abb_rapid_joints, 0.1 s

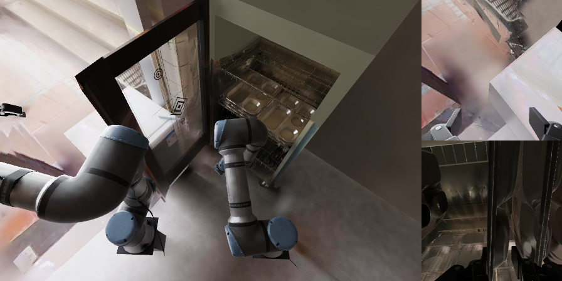R joints 99 -22 107 -108 -222 -14, 635 -273 194, 72 -64 26, 65 76 6, 36. L joints -11 -79 -87 -92 65 62, 326 697 741, 46 9 -88, 24 -97 2, 88. Camera -113 -39 1314, 53 2 -85, 3 -100 0
T_ROB_R: MoveAbsJ [99.0,-21.9,107.0,-108.0,-221.7,-14.2], vmax, fine, tool0;
T_ROB_R: g_MoveTo 35.6;
T_ROB_L: MoveAbsJ [-10.5,-79.2,-87.4,-92.3,64.7,62.1], vmax, fine, tool0;
T_ROB_L: g_MoveTo 87.6;

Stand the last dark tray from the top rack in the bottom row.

T_ROB_R: MoveAbsJ [102.8,-22.2,108.3,-110.0,-219.0,-18.5], vmax, fine, tool0;
T_ROB_R: g_MoveTo 35.9;
